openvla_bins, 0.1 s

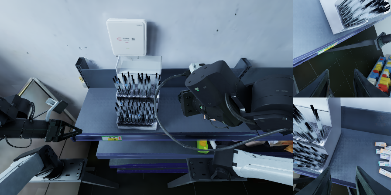R 131 -3 420, -19 -16 97, 97 -19 16, 38. L -258 122 462, 73 22 65, 67 -8 -73, 39. Camera 576, 0 -61 -79

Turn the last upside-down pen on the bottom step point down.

129 128 127 128 127 129 105 128 128 128 128 128 128 103
